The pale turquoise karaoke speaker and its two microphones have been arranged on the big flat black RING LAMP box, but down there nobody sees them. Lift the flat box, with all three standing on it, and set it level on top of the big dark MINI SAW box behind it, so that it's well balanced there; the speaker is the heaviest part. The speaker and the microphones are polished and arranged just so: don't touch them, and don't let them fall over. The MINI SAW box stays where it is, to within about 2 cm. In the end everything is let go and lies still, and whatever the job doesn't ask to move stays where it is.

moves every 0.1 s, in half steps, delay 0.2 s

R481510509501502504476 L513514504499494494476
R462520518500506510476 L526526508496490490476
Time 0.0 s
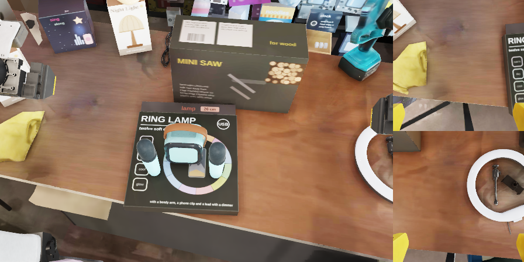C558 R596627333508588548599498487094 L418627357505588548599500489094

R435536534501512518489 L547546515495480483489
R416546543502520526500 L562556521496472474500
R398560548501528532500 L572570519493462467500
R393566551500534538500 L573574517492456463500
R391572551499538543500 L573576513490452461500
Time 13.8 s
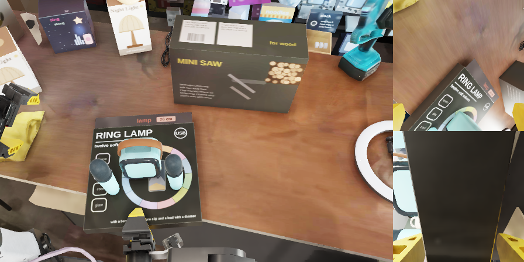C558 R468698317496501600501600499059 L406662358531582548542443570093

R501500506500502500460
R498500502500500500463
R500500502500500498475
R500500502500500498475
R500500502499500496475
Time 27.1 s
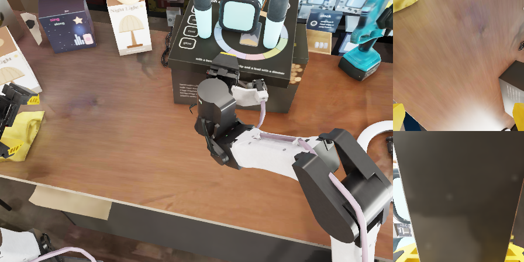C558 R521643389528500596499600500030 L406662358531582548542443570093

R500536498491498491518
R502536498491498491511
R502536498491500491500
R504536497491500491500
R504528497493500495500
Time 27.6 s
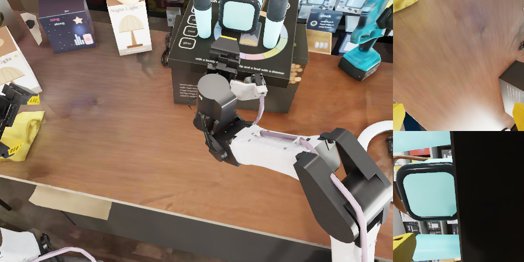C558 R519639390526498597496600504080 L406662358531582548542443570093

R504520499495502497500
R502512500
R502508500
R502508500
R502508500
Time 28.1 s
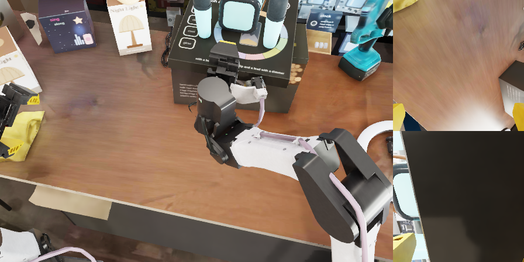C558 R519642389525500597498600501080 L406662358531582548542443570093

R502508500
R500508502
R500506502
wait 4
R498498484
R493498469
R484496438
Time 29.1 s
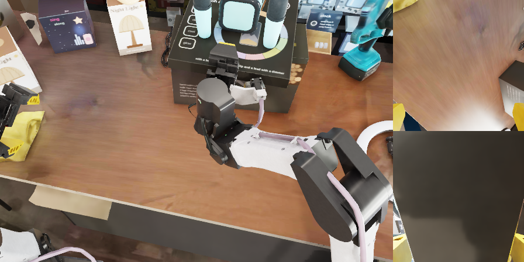C558 R519643389525500597499600500080 L406662358531582548542443570093

R476482413
R472462399507498505500
R478450398509500507500
R490452421509502509500
R497458440507504507500
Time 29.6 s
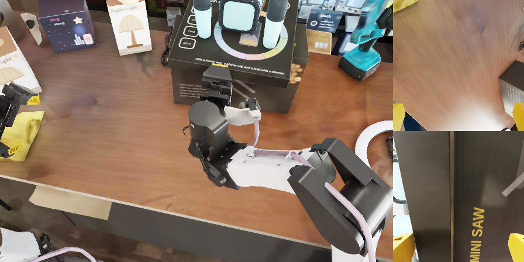C558 R516649377524503597502600496080 L406662358531582548542443570093

R502462463507504505500
R504462475507504505500
R503462483507502505500
R502464486507500505500
R500464486507498505500
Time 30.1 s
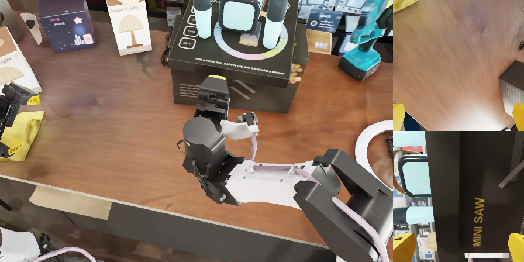C558 R514647370526502596502600497080 L406662358531582548542443570093

R500464486505498505500
R498468488505498503500
R499480494
R498496498
hold
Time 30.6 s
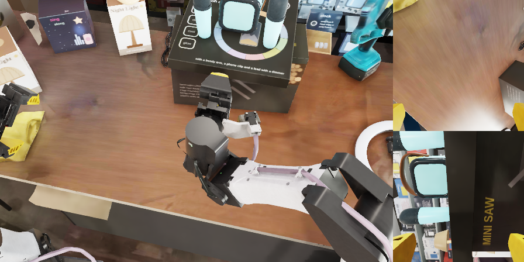C558 R515643368526500597499600500080 L406662358531582548542443570093

hold
hold
hold
hold
hold
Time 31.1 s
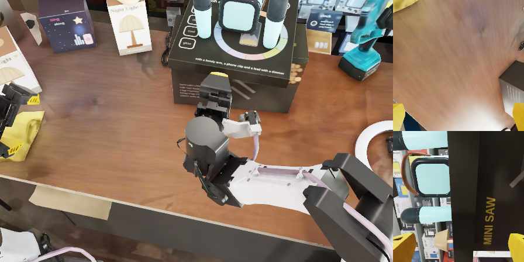C558 R515643368526500597500600500080 L406662358531582548542443570093

hold
hold
hold
hold
hold
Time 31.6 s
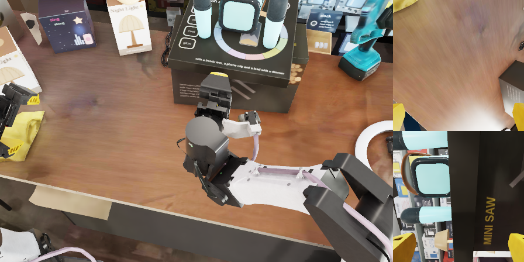C558 R515643368526500597500600500080 L406662358531582548542443570093

hold
hold
hold
hold
hold
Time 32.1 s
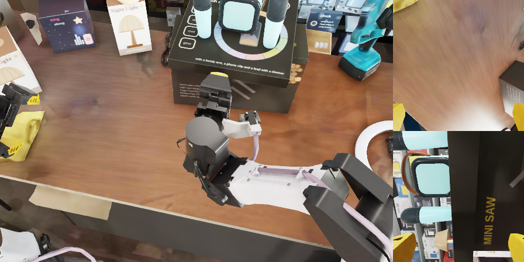C558 R515642368526500597500600500080 L406662358531582548542443570093

done
